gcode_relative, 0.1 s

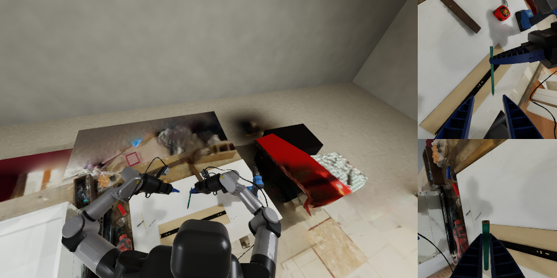R 443 75 216, -1 73 -68, 20 -67 -72, 8. L 402 161 290, 21 -61 -77, -24 -79 56, 38. Camera -51 -37 1229, 69 3 -73, 8 -100 3

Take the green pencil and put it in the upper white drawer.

T1 G91 G1 X0.9 Y8.8 Z9.7 A2.1 B3.6 C-2.4 S0.0
T2 G91 G1 X0.0 Y0.0 Z0.0 A0.0 B0.0 C0.0 S37.7
